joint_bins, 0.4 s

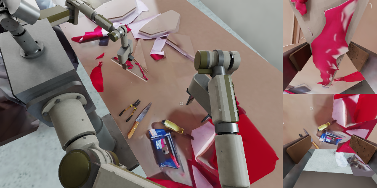R joints 19 37 -108 -74 -101 -124, 423 -368 357, -2 0 -100, 0 -100 0, 84. L joints 24 55 -104 -68 82 -14, 413 234 55, 0 0 -100, -84 -54 0, 68. Camera 78 -486 983, 27 42 -86, 84 -54 0

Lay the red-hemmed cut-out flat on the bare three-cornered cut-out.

128 128 128 128 128 128 255 103 121 141 104 132 206 81
